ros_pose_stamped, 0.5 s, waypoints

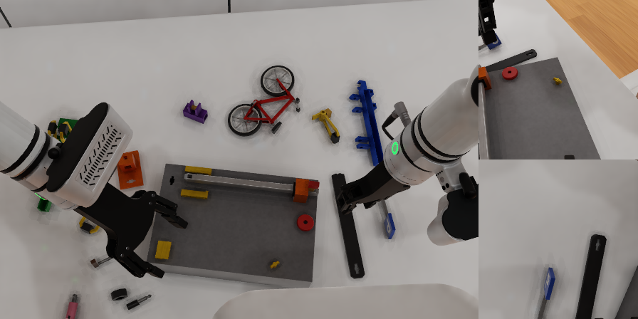R 320 -149 89, 4 19 -98, -22 96 17, 28. L 282 109 105, -30 -57 -77, -88 47 -1, 62. Camera 87 33 753, 42 -4 -91, -10 -100 0
right_pose: {position: {x: 0.3200, y: -0.1489, z: 0.0895}, orientation: {x: -0.108, y: 0.989, z: 0.091, w: 0.032}}
right_gripper: {position: 0.0281}
left_pose: {position: {x: 0.2818, y: 0.1090, z: 0.1049}, orientation: {x: 0.482, y: -0.808, z: 0.178, w: 0.289}}
left_gripper: {position: 0.0620}

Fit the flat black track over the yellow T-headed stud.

right_pose: {position: {x: 0.3151, y: -0.1504, z: 0.0846}, orientation: {x: -0.003, y: 1.000, z: -0.002, w: -0.003}}
right_gripper: {position: 0.0286}
left_pose: {position: {x: 0.2824, y: 0.1097, z: 0.1048}, orientation: {x: 0.483, y: -0.807, z: 0.178, w: 0.289}}
